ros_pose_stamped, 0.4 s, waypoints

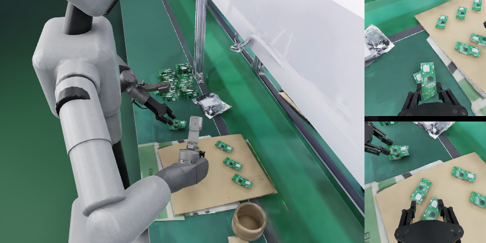R 312 -92 69, 25 73 -64, 94 -33 -1, 47. L 269 120 54, 69 -32 -65, -41 -91 1, 31. Camera 131 -784 869, 15 73 -67, 98 -20 0
right_pose: {position: {x: 0.3121, y: -0.0917, z: 0.0692}, orientation: {x: -0.740, y: -0.522, z: -0.343, w: 0.250}}
right_gripper: {position: 0.0468}
left_pose: {position: {x: 0.2693, y: 0.1197, z: 0.0540}, orientation: {x: 0.887, y: -0.188, z: 0.411, w: 0.092}}
left_gripper: {position: 0.0308}

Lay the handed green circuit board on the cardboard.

right_pose: {position: {x: 0.3308, y: -0.0736, z: 0.0778}, orientation: {x: -0.657, y: -0.637, z: -0.289, w: 0.282}}
right_gripper: {position: 0.0481}
left_pose: {position: {x: 0.2915, y: 0.0752, z: 0.0763}, orientation: {x: 0.820, y: -0.387, z: 0.383, w: 0.178}}
left_gripper: {position: 0.0194}
